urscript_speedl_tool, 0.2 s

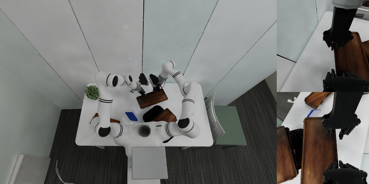R 121 1091 577, -24 97 -9, -36 0 93, 6. L 38 1080 545, 40 90 16, 36 0 -93, 18. Camera 1305, -1 89 46, 100 2 0

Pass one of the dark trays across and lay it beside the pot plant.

speedl(in_tool([0.000, 0.000, 0.000, 0.00, 0.00, 0.00]), a=5) # right
rq_move(255) # right
speedl(in_tool([-0.012, 0.001, 0.021, 0.00, 0.00, 0.00]), a=5) # left
rq_move(181) # left
